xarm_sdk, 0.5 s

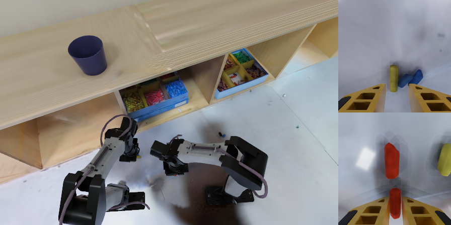R 110 -6 18, -7 1 -100, 3 -100 -1, 10. L 196 185 43, 9 -2 -100, 99 -11 9, 22. Camera -99 31 913, 50 -3 -86, -6 -100 0
right.set_servo_cartesian([109.7, -5.6, 18.1, -179.4, 4.1, 1.8])
right.set_gripper_position(92)
left.set_servo_cartesian([195.7, 185.1, 42.9, 174.6, 0.6, 83.7])
left.set_gripper_position(197)

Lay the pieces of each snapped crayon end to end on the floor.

right.set_servo_cartesian([120.3, -1.3, 18.6, -178.7, 1.1, 0.3])
right.set_gripper_position(0)
left.set_servo_cartesian([197.1, 193.0, 20.4, 179.2, -3.0, 82.4])
left.set_gripper_position(207)
